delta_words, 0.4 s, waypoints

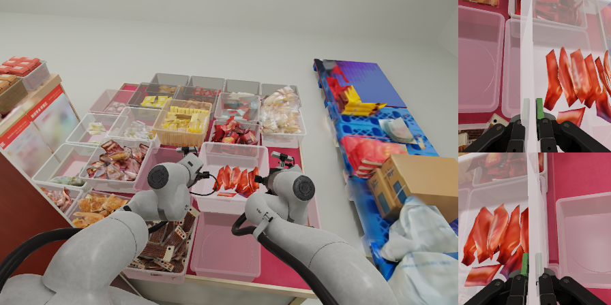R 171 808 598, -16 76 63, 96 26 -7, 12. L -95 815 623, 26 76 60, 96 -27 -8, 12. Camera 1191, 2 73 68, 100 -3 0

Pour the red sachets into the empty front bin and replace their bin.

R left 2 up 17 near 34 tipnear 9 tipleft 1 close 12 L left 3 up 19 near 35 tipnear 9 tipleft 1 close 12
